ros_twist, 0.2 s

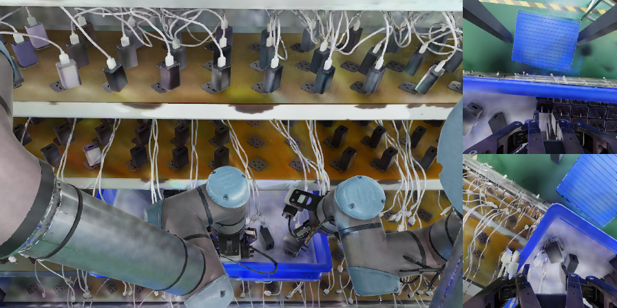R 391 -203 -89, 42 7 -91, -48 87 -15, 51. L 357 1 -128, 18 -1 -98, -4 100 -1, 24. Camera -110 6 661, 71 -2 -70, -1 -100 1

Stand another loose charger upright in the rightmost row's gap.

right_twist: {linear: {x: 0.005, y: 0.022, z: -0.018}, angular: {x: 0.00, y: 0.00, z: 0.00}}
right_gripper: {position: 0.052}
left_twist: {linear: {x: -0.001, y: 0.001, z: 0.014}, angular: {x: -0.20, y: 0.22, z: 0.64}}
left_gripper: {position: 0.024}
